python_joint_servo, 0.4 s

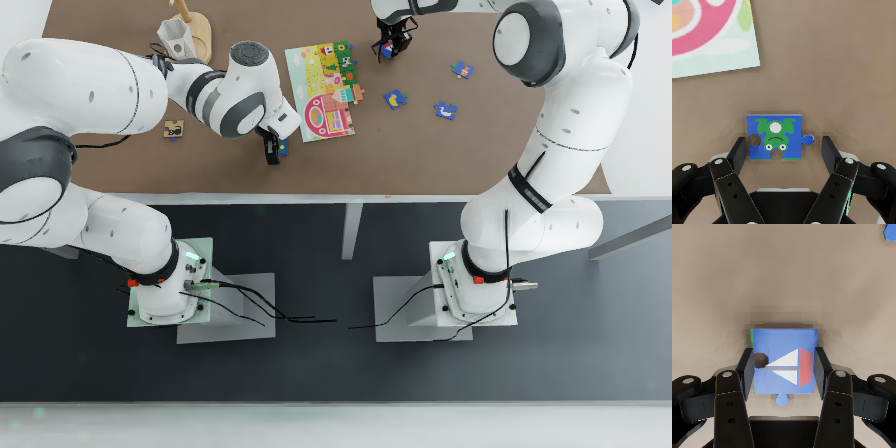R joints -2 27 22 -104 -13 130 -93, 616 -199 15, 1 0 -100, 86 51 0, 49. L joints -20 -14 -31 -155 -10 143 48, 280 121 7, 0 0 -100, -100 -7 0, 77. Camera -250 -27 913, 33 -1 -94, 0 -100 1
right.servo_j([-0.031, 0.478, 0.380, -1.807, -0.233, 2.265, -1.629])
right.gripper.move(0.049)
left.servo_j([-0.341, -0.236, -0.550, -2.703, -0.181, 2.501, 0.831])
left.gripper.move(0.077)

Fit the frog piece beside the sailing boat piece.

right.servo_j([-0.015, 0.478, 0.381, -1.741, -0.193, 2.181, -1.453])
right.gripper.move(0.039)
left.servo_j([-0.337, -0.222, -0.554, -2.692, -0.174, 2.504, 0.825])
left.gripper.move(0.078)
